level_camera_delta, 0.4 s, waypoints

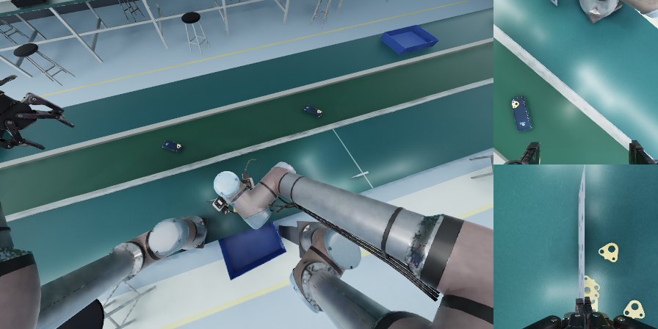R -82 700 139, -3 99 11, 29 11 -95, 2. L -595 340 244, 0 100 0, -55 0 -84, 88. Camera 778, -3 92 39, 100 3 0

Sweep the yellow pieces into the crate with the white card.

R511500464500500500498 L500500500500500500500
